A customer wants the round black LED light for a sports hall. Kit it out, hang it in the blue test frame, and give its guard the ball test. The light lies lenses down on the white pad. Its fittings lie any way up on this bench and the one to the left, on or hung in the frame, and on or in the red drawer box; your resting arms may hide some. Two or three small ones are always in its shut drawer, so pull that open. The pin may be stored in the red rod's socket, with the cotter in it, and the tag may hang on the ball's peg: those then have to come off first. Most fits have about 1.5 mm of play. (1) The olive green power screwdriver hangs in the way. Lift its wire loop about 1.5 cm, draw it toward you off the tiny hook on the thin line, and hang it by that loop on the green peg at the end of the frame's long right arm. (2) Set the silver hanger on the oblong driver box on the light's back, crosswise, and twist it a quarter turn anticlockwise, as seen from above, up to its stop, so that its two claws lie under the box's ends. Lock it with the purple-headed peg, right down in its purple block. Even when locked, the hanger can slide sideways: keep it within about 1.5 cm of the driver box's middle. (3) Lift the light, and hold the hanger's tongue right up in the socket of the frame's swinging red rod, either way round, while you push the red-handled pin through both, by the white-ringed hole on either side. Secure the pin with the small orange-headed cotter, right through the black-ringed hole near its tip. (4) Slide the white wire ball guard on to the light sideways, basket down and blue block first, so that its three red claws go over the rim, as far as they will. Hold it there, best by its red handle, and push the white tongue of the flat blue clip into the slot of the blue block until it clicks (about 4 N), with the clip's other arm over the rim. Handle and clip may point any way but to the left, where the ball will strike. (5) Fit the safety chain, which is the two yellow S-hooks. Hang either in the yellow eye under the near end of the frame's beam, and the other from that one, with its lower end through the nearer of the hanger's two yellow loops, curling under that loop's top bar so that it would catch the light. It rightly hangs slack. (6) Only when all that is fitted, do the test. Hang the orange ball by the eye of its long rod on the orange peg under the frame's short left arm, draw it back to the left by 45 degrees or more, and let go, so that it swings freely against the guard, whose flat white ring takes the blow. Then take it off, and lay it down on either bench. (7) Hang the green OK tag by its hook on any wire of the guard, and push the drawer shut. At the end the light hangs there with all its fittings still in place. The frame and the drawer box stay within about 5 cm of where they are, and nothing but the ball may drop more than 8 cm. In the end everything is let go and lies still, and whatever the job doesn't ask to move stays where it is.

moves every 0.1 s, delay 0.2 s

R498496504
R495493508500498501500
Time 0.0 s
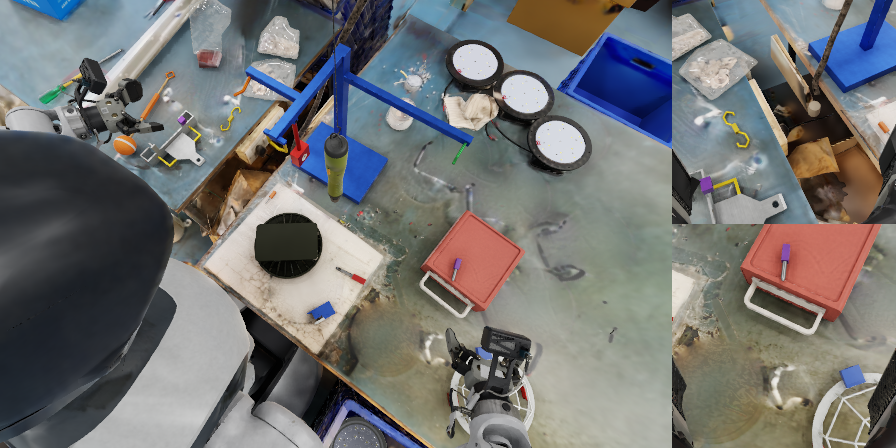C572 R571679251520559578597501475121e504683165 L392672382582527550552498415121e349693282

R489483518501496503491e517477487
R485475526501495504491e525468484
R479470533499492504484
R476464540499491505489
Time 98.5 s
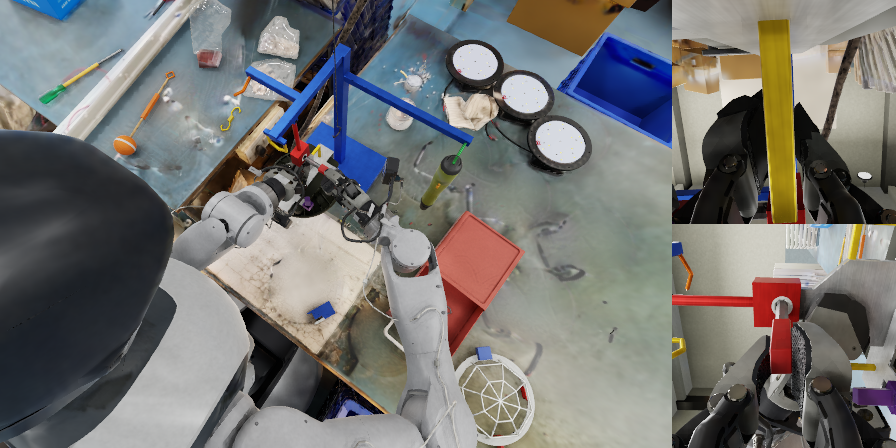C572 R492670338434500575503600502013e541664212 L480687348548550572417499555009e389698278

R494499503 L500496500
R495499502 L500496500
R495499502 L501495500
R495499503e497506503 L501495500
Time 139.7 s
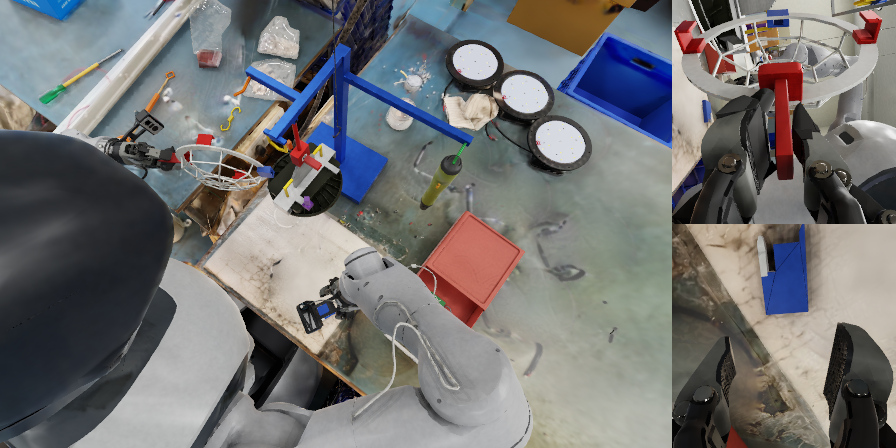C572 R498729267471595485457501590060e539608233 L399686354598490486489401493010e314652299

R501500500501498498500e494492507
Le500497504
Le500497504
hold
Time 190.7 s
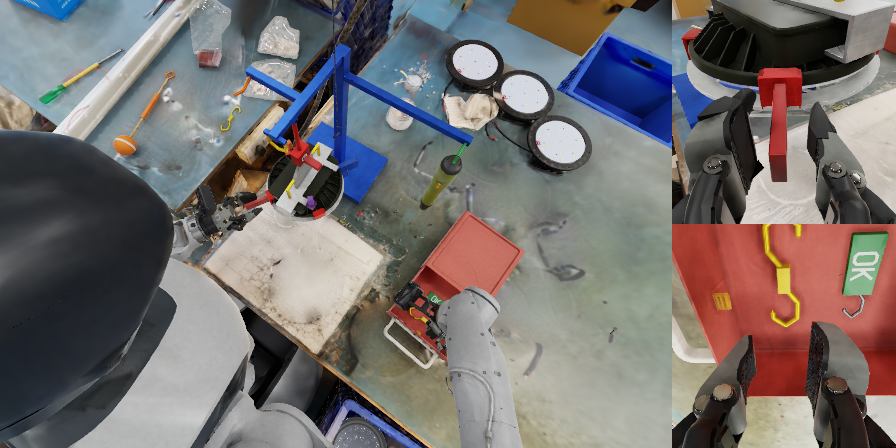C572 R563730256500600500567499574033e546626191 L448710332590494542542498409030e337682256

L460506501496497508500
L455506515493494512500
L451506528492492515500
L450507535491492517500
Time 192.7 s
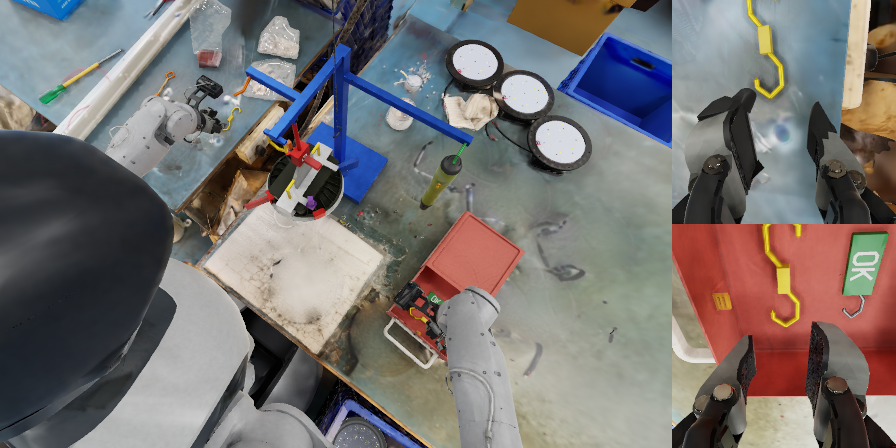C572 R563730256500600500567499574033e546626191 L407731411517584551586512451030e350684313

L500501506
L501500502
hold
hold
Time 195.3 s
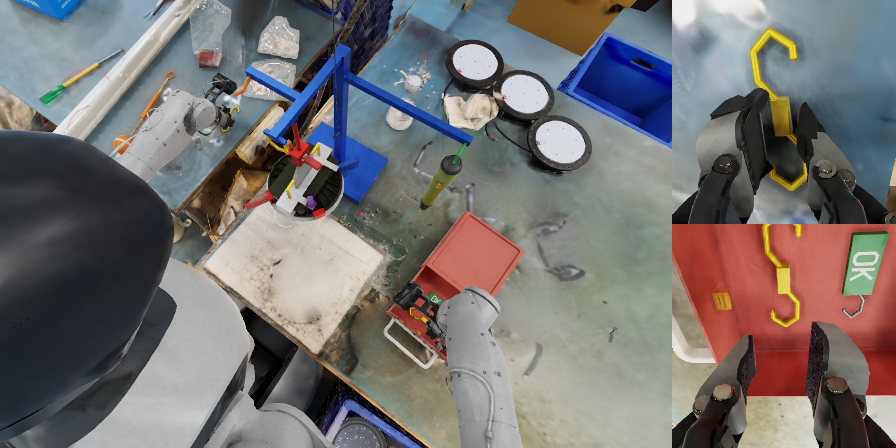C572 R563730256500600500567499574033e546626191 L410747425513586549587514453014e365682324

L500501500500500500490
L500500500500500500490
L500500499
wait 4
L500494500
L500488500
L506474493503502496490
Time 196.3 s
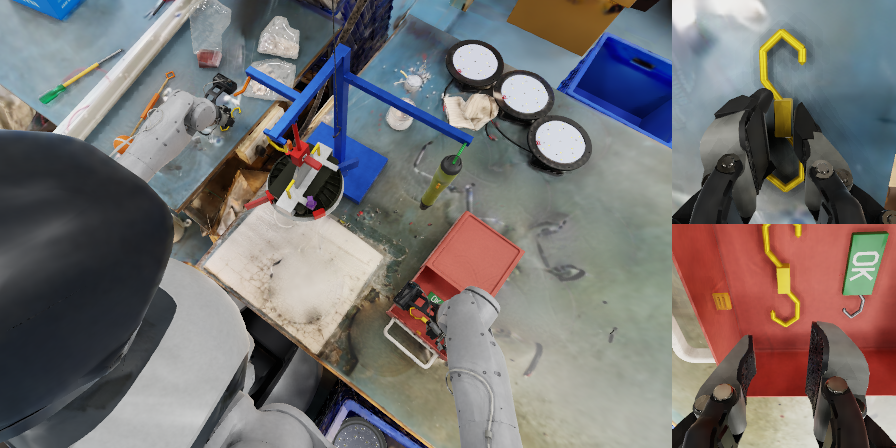C572 R563730256500600500567499574033e546626191 L410747424513586549587514453011e365682324

L511464484505504492490
L519459471509507488490
L524458462512508485490
L525459456512509484490
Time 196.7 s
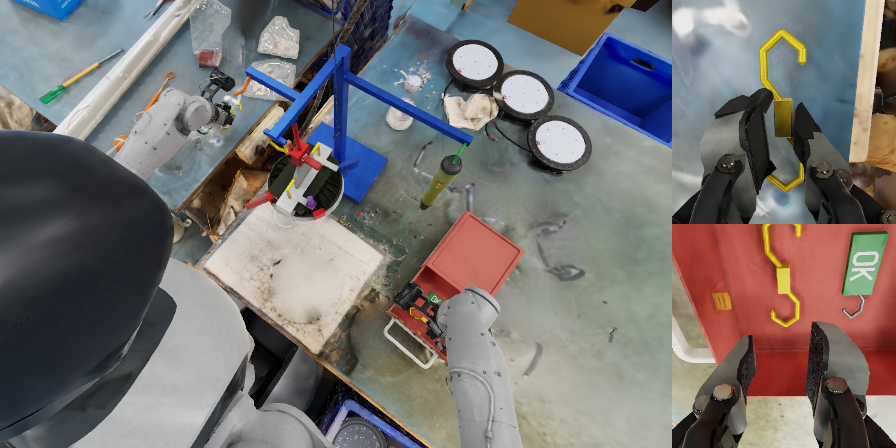C572 R563730256500600500567499574033e546626191 L415736419522582553586509450011e359683319

L525459456511509484490
L527458457511510483490
L527459457511510483490
L526459458511510483490
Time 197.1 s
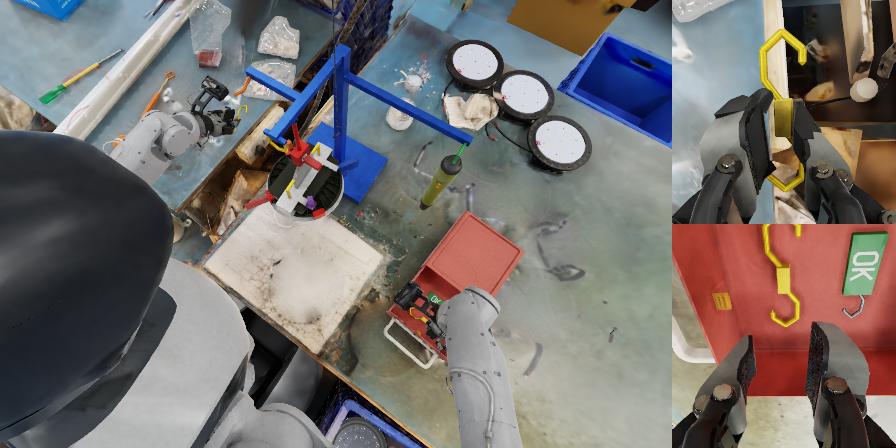C572 R563730256500600500567499574033e546626191 L426718402548563561579499439011e347687303

L527458457511511482490
L527458459511511482490e497504466
L528458459510511482490e501504470
L528457461510512481490
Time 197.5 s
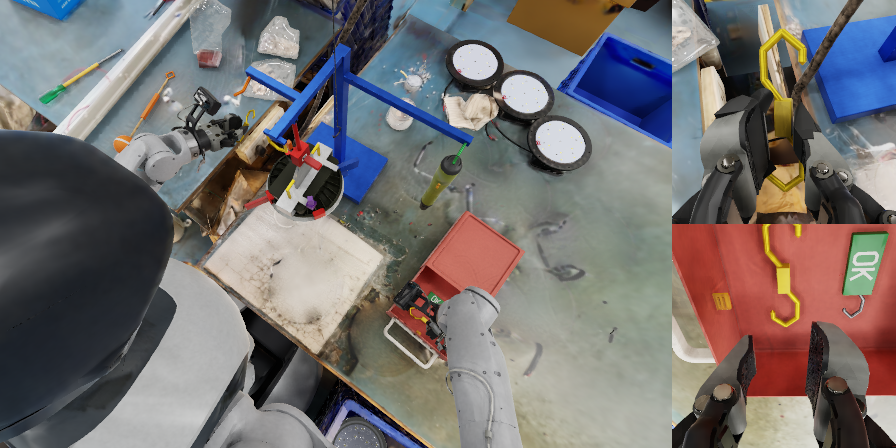C572 R563730256500600500567499574033e546626191 L439700384571537559567491426011e342689289

L529457461510513480490
L530458461510515479490
L532457461510516479490
L531458464510516480490
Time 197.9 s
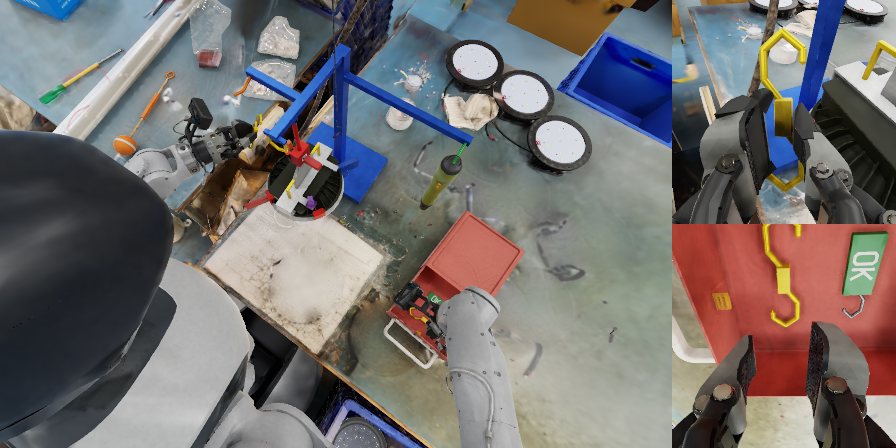C572 R563730256500600500567499574033e546626191 L451681368588505547547486413011e343690280

L532455464511516479490
L529459469509515480490
L527463471508514482490
L522471478507511486490e526509512
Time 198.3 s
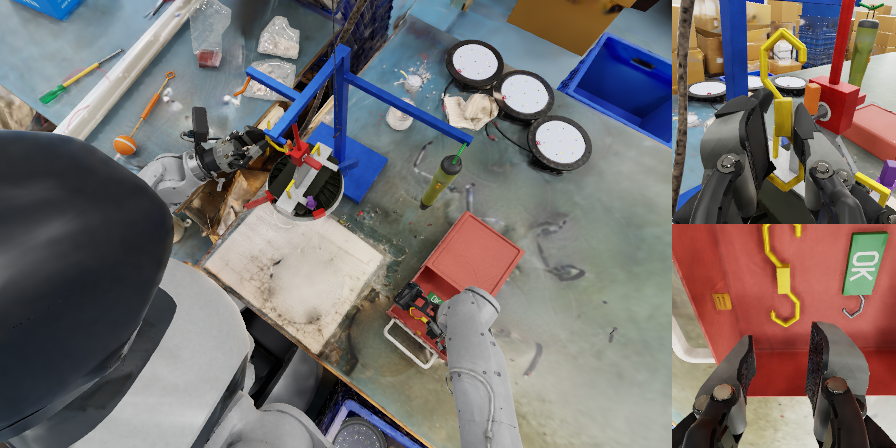C572 R563730256500600500567499574033e546626191 L463663352593471523521490403011e349693282

L518476482506509489490e523506511
L511484490504505493490
L507489493502503495490
L503495497501502498490
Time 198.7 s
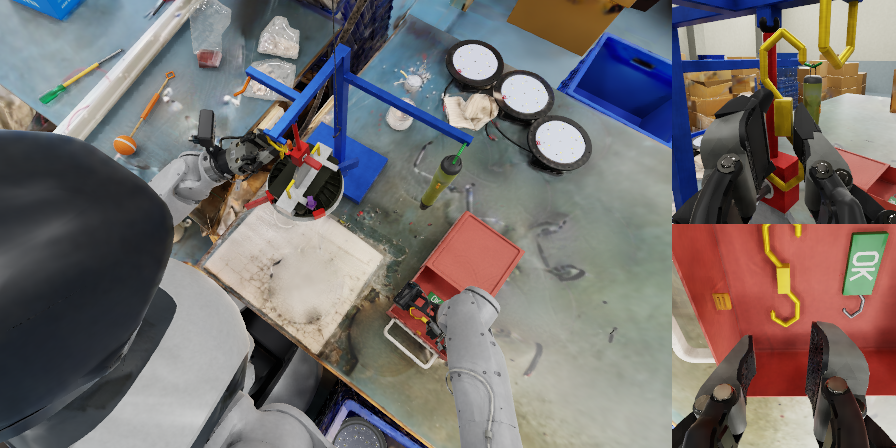C572 R563730256500600500567499574033e546626191 L471652343588453506505496400011e358696287

L501498499
hold
hold
hold
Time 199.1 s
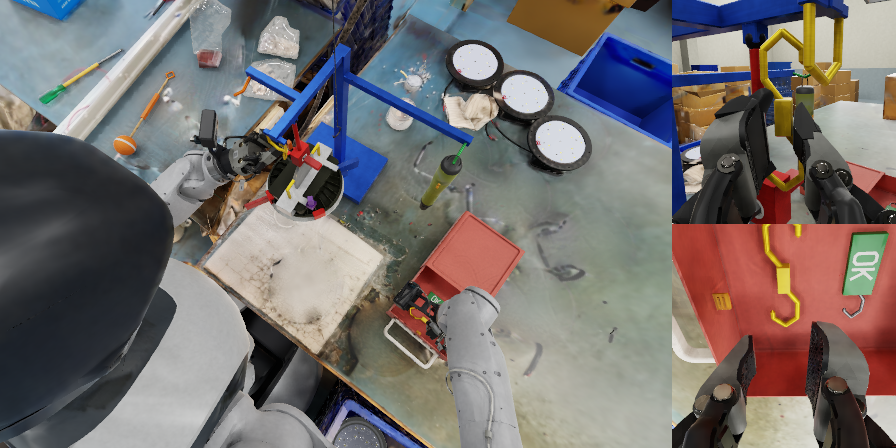C572 R563730256500600500567499574033e546626191 L473650341587450503502498400011e360696288

L499500500500497500490
L499500499500495500490
L498500493500496500490
L498500488
L499501486
L500503487
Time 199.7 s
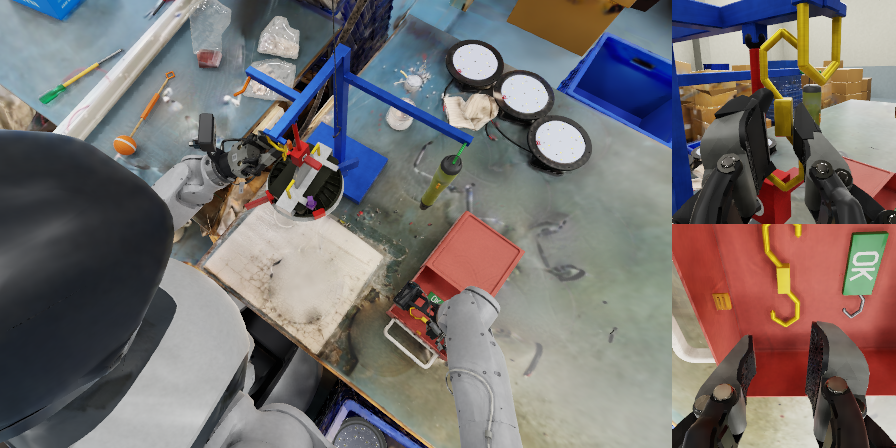C572 R563730256500600500567499574033e546626191 L472650340587451508508498400011e359696285

L500507491
L499510494
L500511497
L500510498
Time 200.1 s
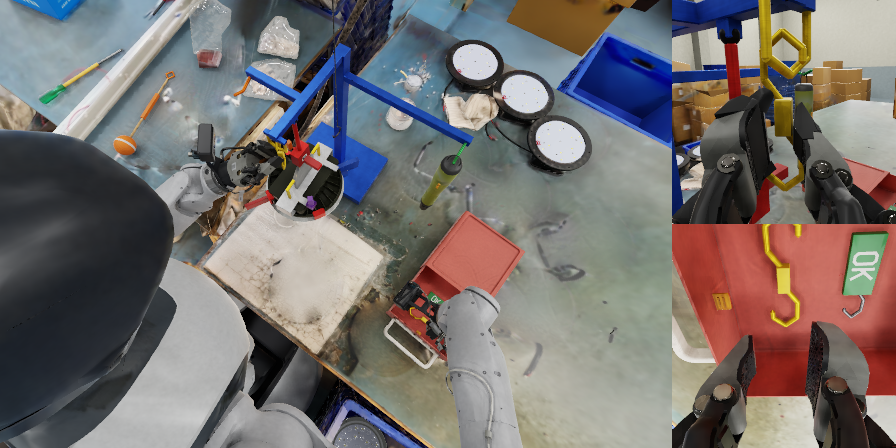C572 R563730256500600500567499574033e546626191 L472652336587450508508498400011e358696281

L500506499
L500503500
hold
hold
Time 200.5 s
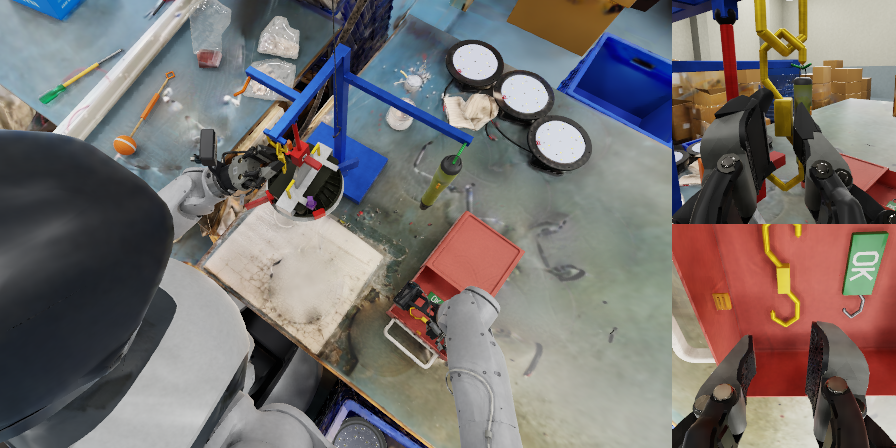C572 R563730256500600500567499574033e546626191 L472655335587451508508498400011e357696280

hold
L500502499
L500504500
L501505500
L500500500
L500500500
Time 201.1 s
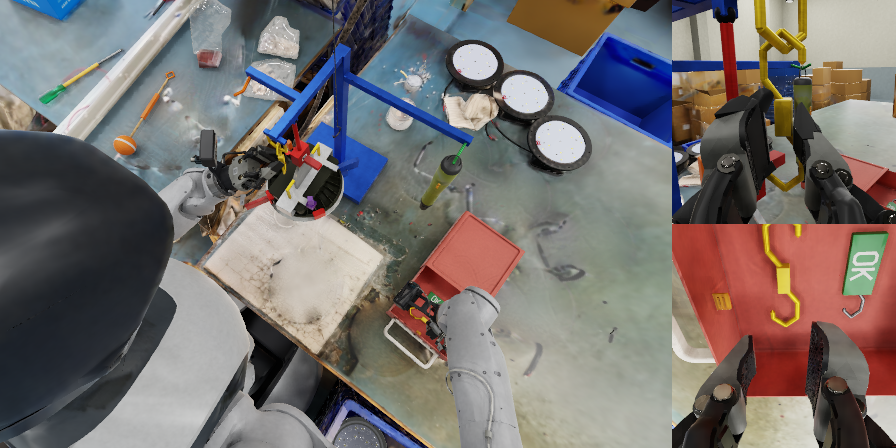C572 R563730256500600500567499574033e546626191 L472655335586450508508498400011e357696280

hold
hold
hold
L499501501500500499521
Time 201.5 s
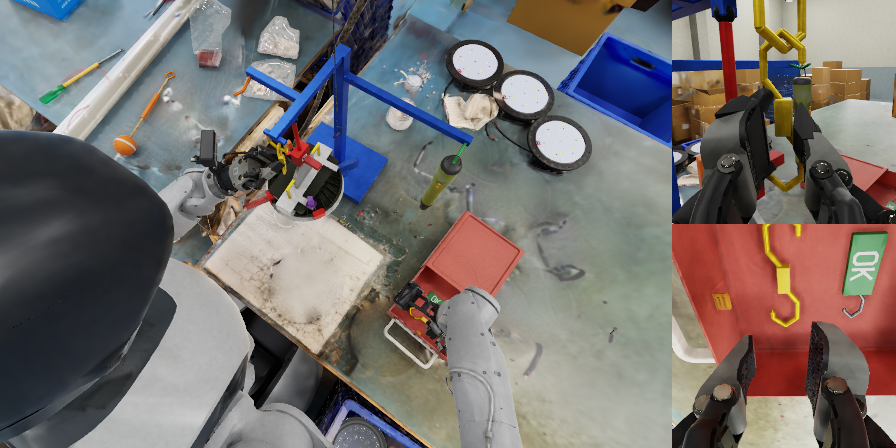C572 R563730256500600500567499574033e546626191 L472655335586450508508498400011e357696280

L500501501500500499521
L500501500500500500517
hold
hold
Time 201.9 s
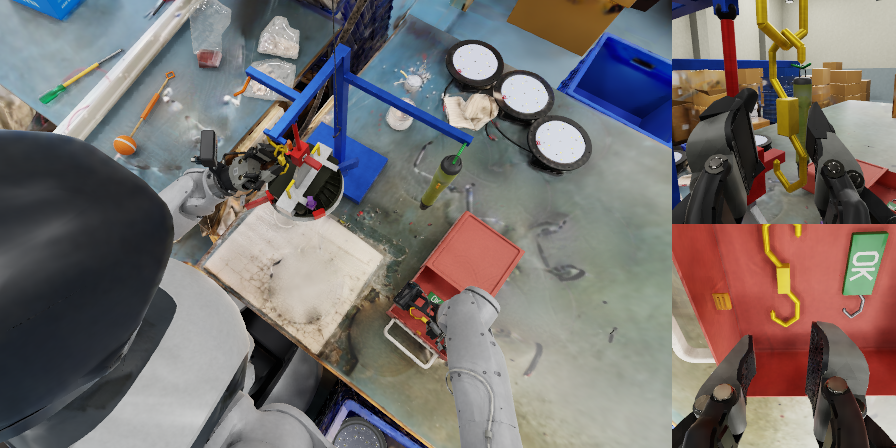C572 R563730256500600500567499574033e546626191 L472656335586450508508498400029e357696280

hold
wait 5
L496503500
L491506499
L478514500500500503500
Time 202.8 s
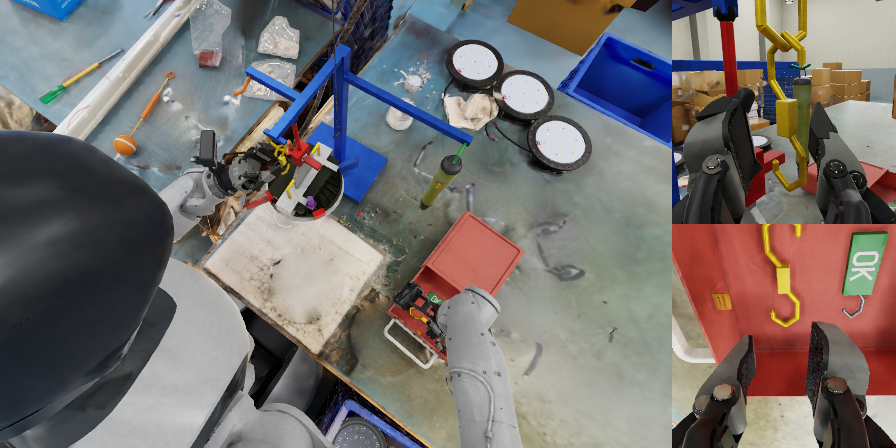C572 R563730256500600500567499574033e546626191 L471655335586450508507498400031e356696280

L467519501500500505500
L454522508500500515500
L447524514499500524500
L443523517500500527500
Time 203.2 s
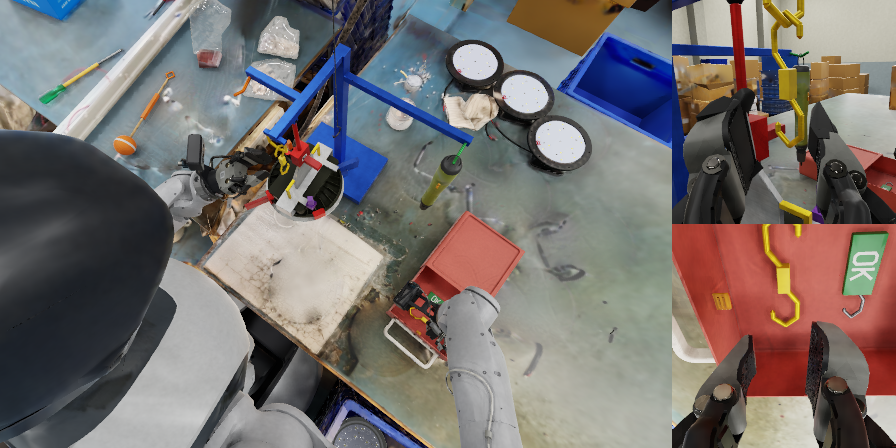C572 R563730256500600500567499574033e546626191 L461661335589455507507498400031e347691278

L443523516500501528500e435439513
L442523516500501529500e442432515
L443525515500502531500
L443525516499502530500
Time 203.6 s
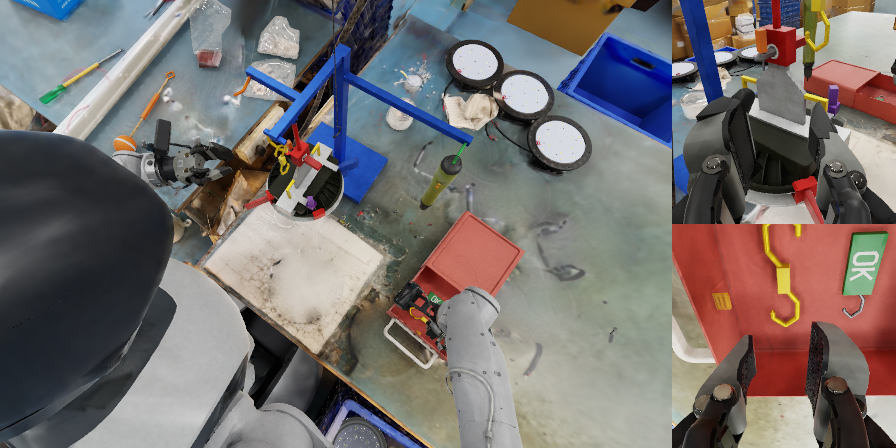C572 R563730256500600500567499574033e546626191 L438671342599491507507499400031e323673280

L442523518499501529500
L447521517500500526500
L453518515500501523500e489460508
L463515512500501518500e492465509
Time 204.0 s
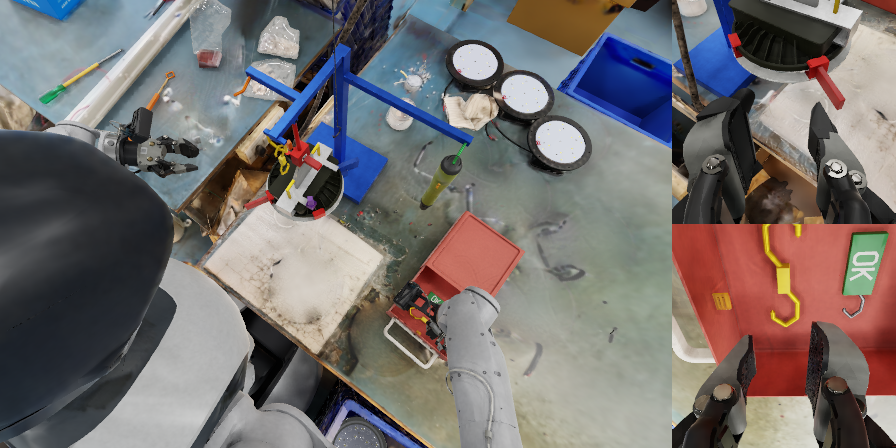C572 R563730256500600500567499574033e546626191 L415681349594533504504499400031e311651283

L470513510500500515500
L481508505499500510500
L489504504500500506500
L495502502
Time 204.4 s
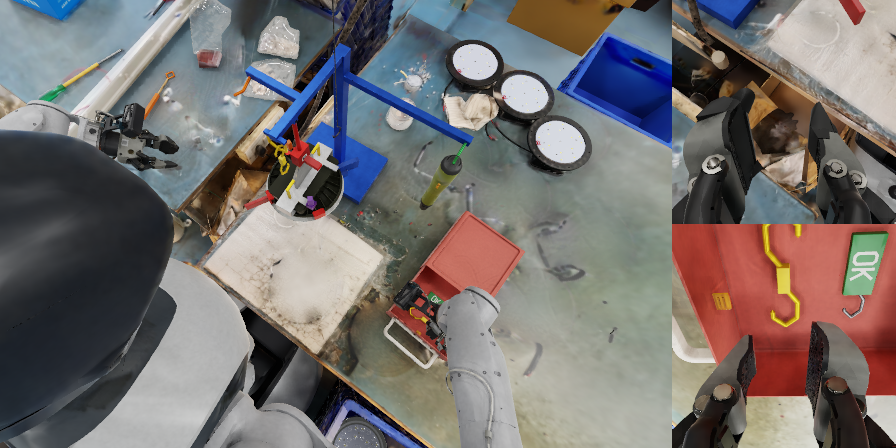C572 R563730256500600500567499574033e546626191 L400687353583555503504500400031e308640285

hold
hold
hold
R500506501
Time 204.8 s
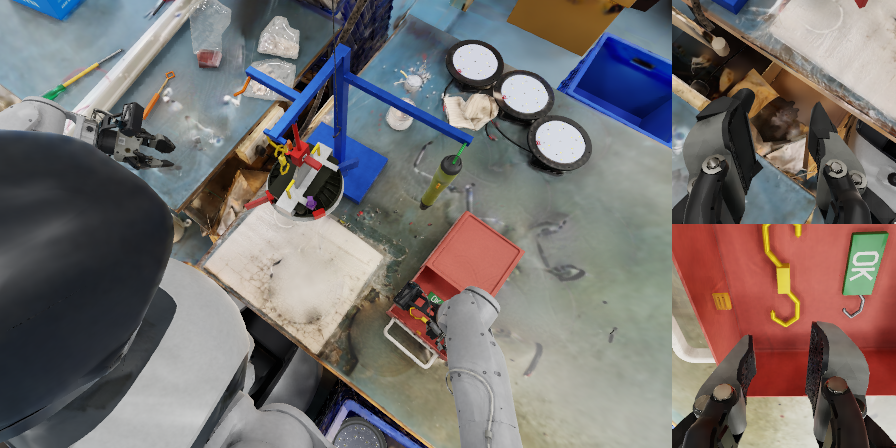C572 R563730256500600500567499574033e546627191 L398687354581558503504500400031e307638285

R499512502500499500500
R498523502
R497532502500498500500
R496532500
R496528499
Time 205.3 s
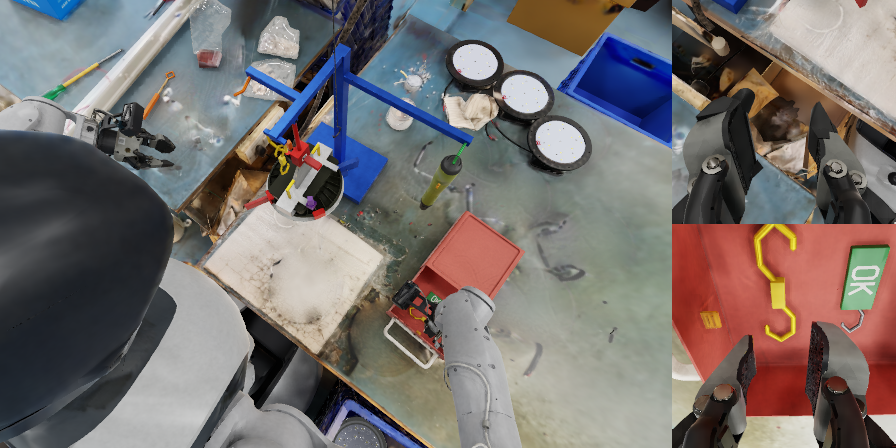C572 R563736258501600501566498575033e547628194 L398687354581558503504500400031e307638285

R499520499
R499514499
R500507500500500500467
R499502500500500500467
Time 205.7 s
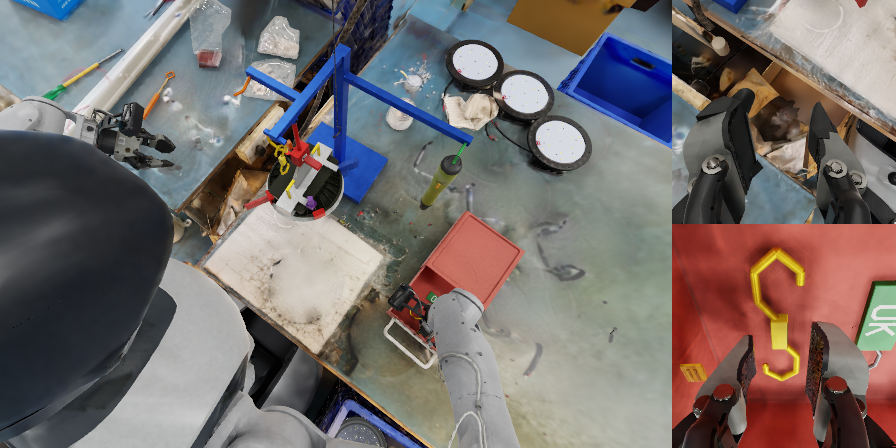C572 R563746257501600501565499576033e548630200 L398687354581558503504500400031e307638285

R500500501500500500481
R500500501500500500490
R500500501500500501490
R499500500500500501490
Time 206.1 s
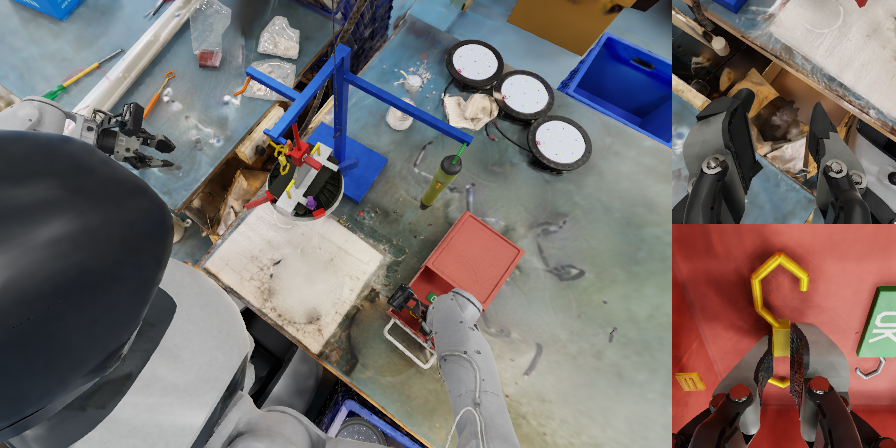C572 R563747257501600501565499576010e548631200 L398687354581558503504500400031e307638285

hold
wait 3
R500495500
R500489500
R494473505503500498490
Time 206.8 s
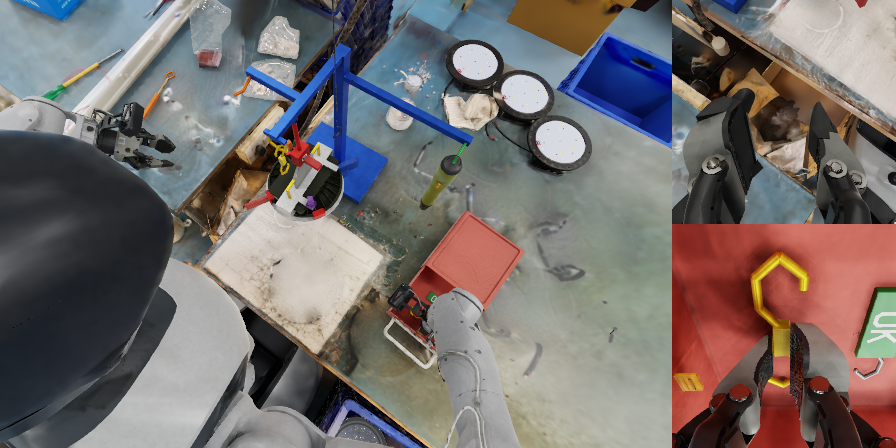C572 R562747257500600501565500576010e548630200 L398687354581558503504500400031e307638285

R487460509505499496490
R476451515509499495490
R470446520512499494490
R463453521511499495490
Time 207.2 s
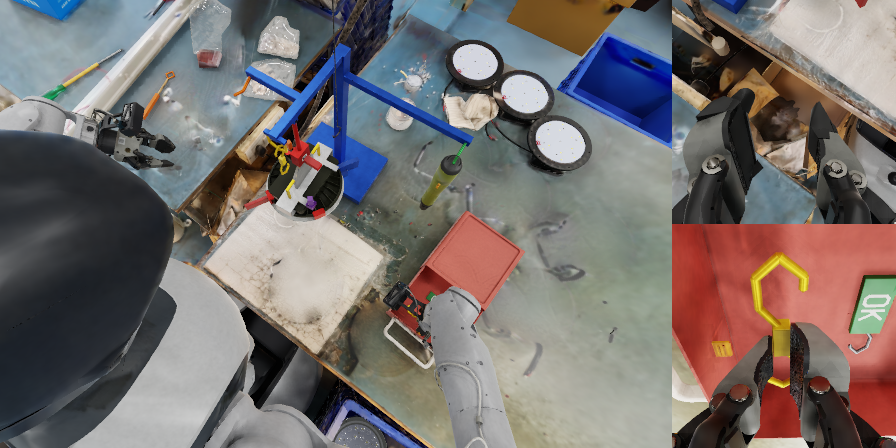C572 R558736259504600504564495576010e547628193 L398687354581558503504500400031e307638285

R461461521509498496490
R456475520505497498490
R453485520503497498490e506499518
R450496519500495499490e508500532
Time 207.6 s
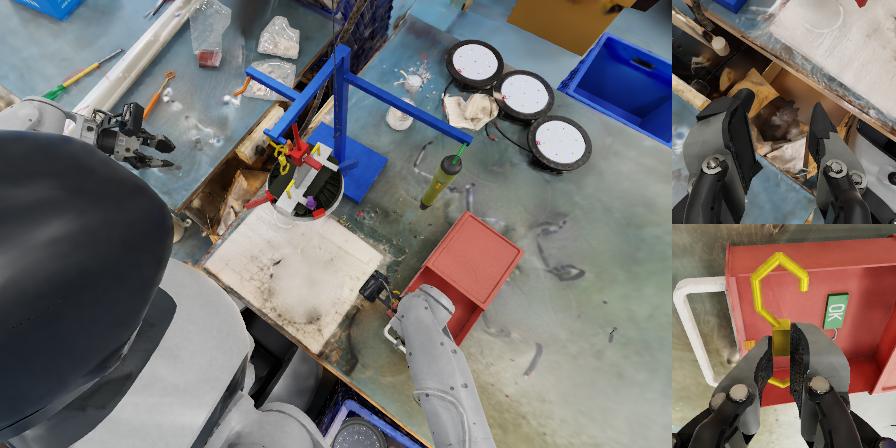C572 R543719266510598516563481575010e545627186 L398687354581558503504500400031e307638285

R444505517498494501490
R443511517497494501490
R443514517496494501490
R442518517495494502490e499512564
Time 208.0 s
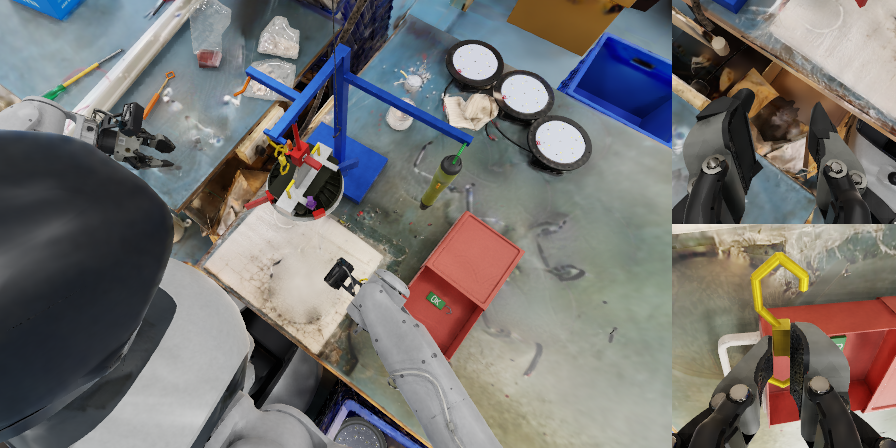C572 R523718274510598517560480577010e547626199 L398687354581558503504500400031e307638285

R440520518495493502490e493520565
R438523517495494503490
R438524517495494503490
R439524518495494503490
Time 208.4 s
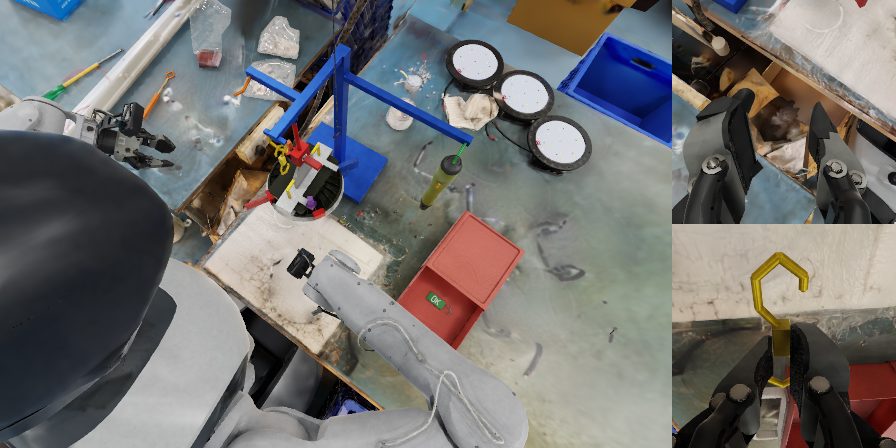C572 R500725281507599511555487582010e546630224 L398687354581558503504500400031e307638285

R439523518495494503490
R443523516495495502490
R447524516496495502490
R467525510497497502490
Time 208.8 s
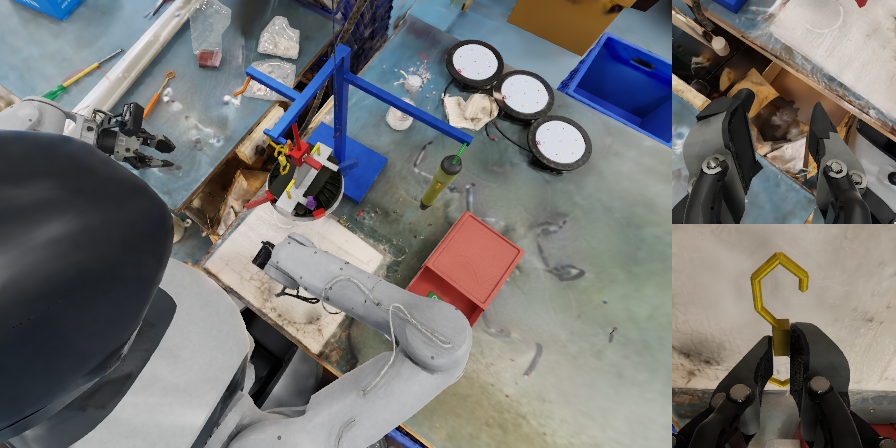C572 R476734288502600504550495586010e536639247 L398687354581558503504500400031e307638285

R485525504
R498519501
R500512499
R501506500
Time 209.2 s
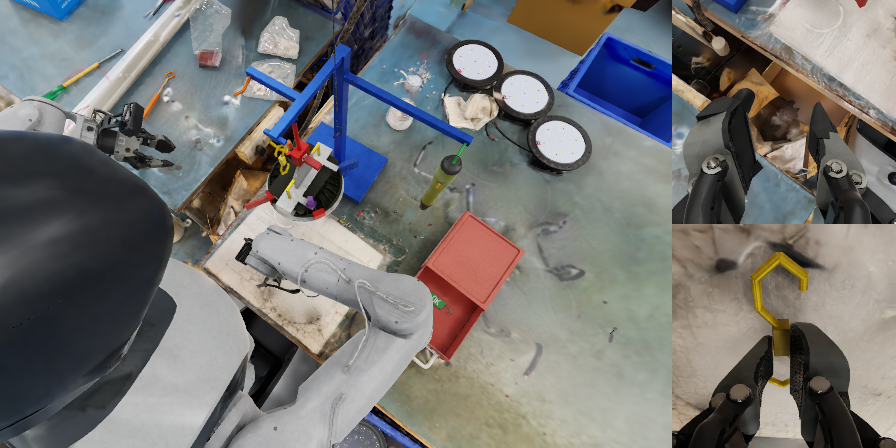C572 R465744292500600501548499588010e527646257 L398687354581558503504500400031e307638285

R501503500
hold
hold
R500501500500499499515
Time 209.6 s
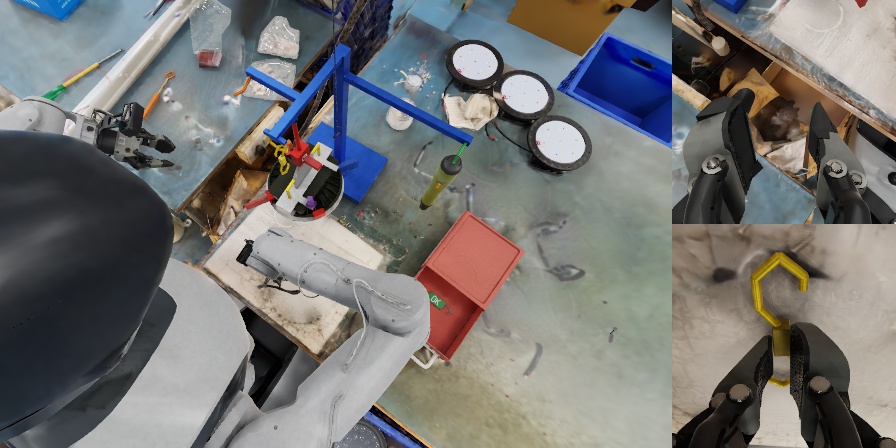C572 R465746291500600501548500588010e526648257 L398687354581558503504500400031e307638285

R500500500500499499515
R501500500500500500511
hold
hold
hold
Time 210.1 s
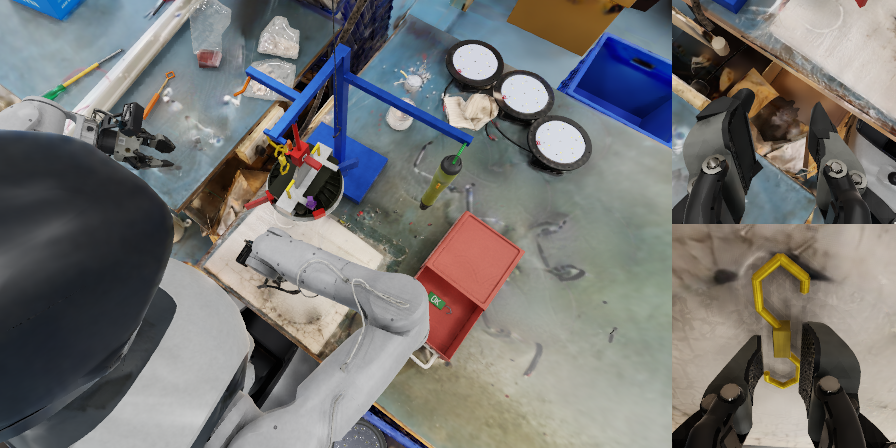C572 R465746291500600501547499588023e526648258 L398687354581558503504500400031e307638286

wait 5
R500494500 L504501496500502499500
R500487500 L507503493501503498500
R507476499 L516506484503506496500
R515469497 L524508476504508495500e501504500
R537471491502499499506 L533512467505511493500e501505503
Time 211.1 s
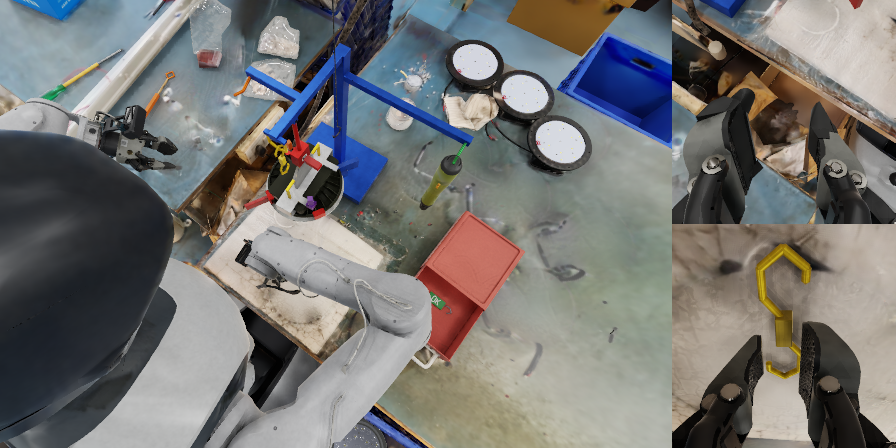C572 R465743291500600500547500588023e528645256 L400688352582557501500502400031e308639286

R554476485503499499506 L538516459506514493500
R563478482502501499507 L542517456506514494500
R563476483502501499500 L543516457506514496500
R560471487 L542519457506513502500e505489538
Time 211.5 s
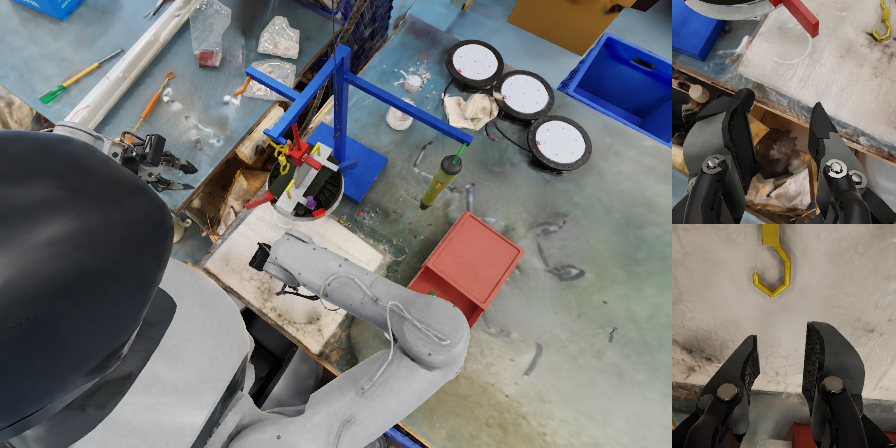C572 R480732286500600502545498590029e538636244 L413694339586550493485512402031e309642288

R558468489 L542521458506511507500e509480552
R556463493 L540525454505510515500
R555460494 L540525456505508519500
R553456498500503500500e503488458 L539525456506508525500
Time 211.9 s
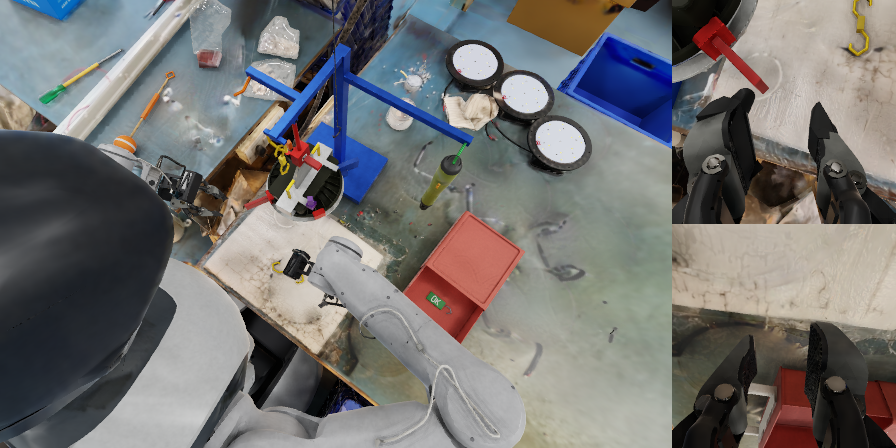C572 R503720280501600503544497590032e547627222 L431703324581557486470519407031e314637305

R552454501500503500500 L535534456508507533500e651427608
R547457503501503499500 L540538450509506539500e677458579
R543460503501503499500 L546538441508506542500e687487543
R534468502 L545533442507506538500e668505509
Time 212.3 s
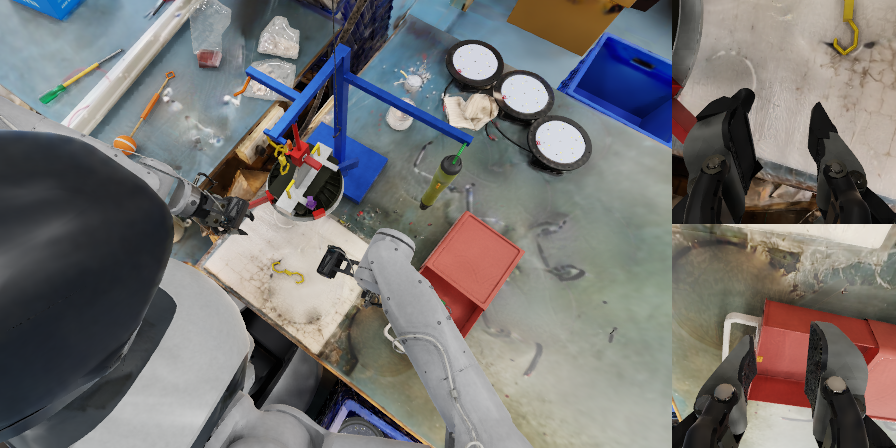C572 R523703278500600501545499590032e548622207 L444712314559580490462516409031e347616339

R528474502 L544526447505505532500e641513483
R518483501500502500500e496482497 L535517462504503522500e596511473
R513489501e495480500 L525513479504501515500
R507494500 L515509489503501510500
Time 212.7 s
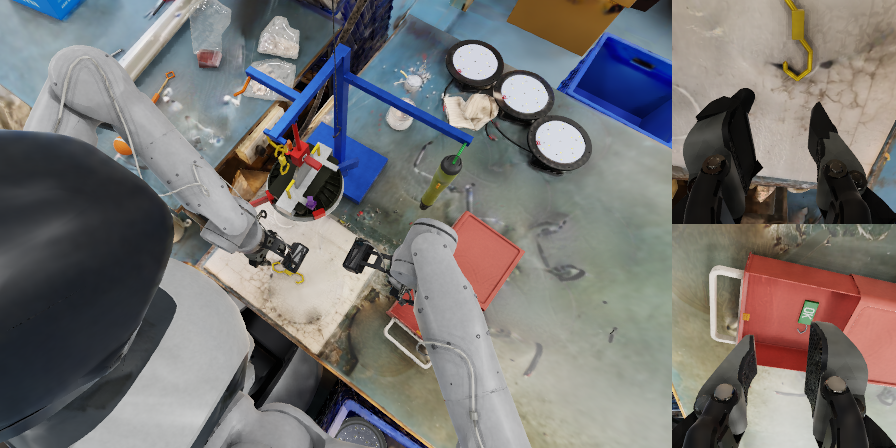C572 R536692278500600501546499589032e547618202 L458724297513599496453503412031e403614345

R503498501 L510506493501501506500
L504503497e513495490
Re498493501 L502501499e507493494
Re498493501 L501500503
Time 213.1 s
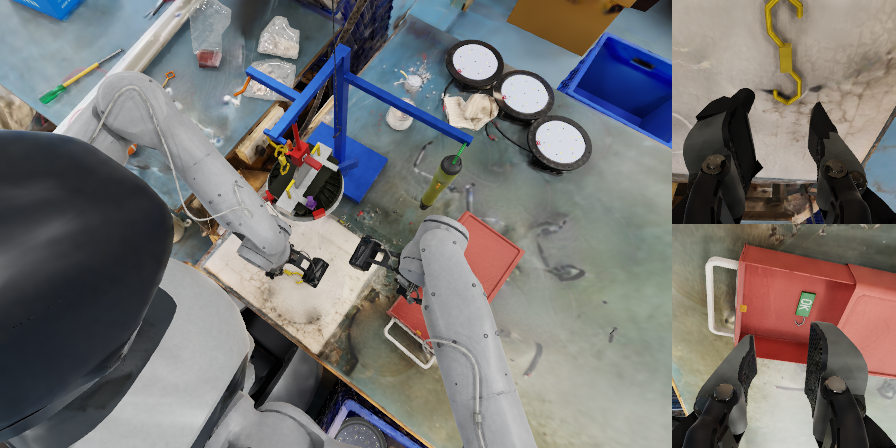C572 R538689278500600501547499588032e546614202 L464727292499600499452499412031e418617337

L500500502
hold
hold
hold
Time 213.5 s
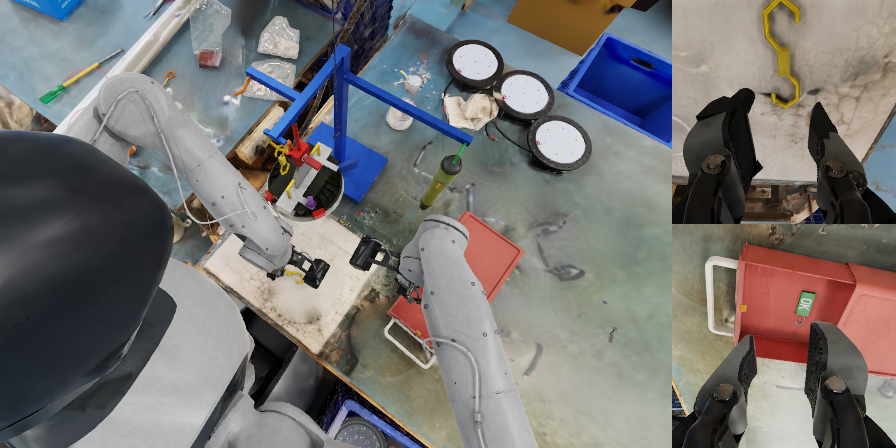C572 R538689278501600501547499588032e545612202 L464728292499600499452499412031e420616336

hold
hold
hold
hold
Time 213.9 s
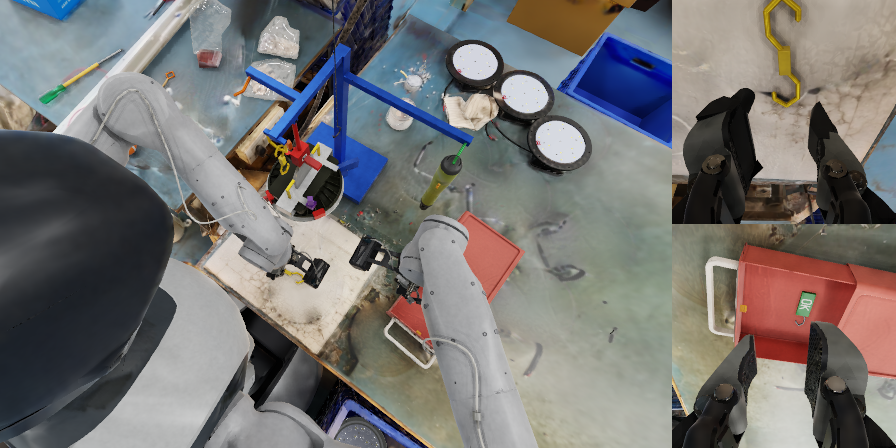C572 R538690278500600501547499588032e545612202 L464728292499600499452499412031e420616336

L500506500
L500512500
L499524498501499500500
L499533497e517513489
L498533496e518510487
